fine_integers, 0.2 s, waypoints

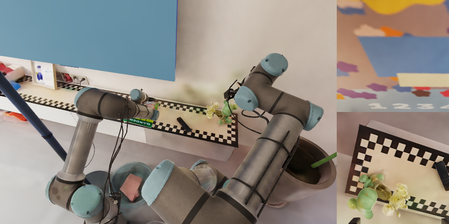R 374 -366 405, 47 1 -88, -1 100 0, 87. L 837 120 8, 65 -17 -74, 25 97 0, 87. Camera -232 -19 951, 70 -2 -72, -3 -100 0
37371,-36616,40462,-188,26567,48,8696,83676,12003,787,3043,23885,-1183,8687

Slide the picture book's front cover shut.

37371,-36616,40463,-188,26567,48,8760,81461,12573,644,3378,24611,-1115,8738
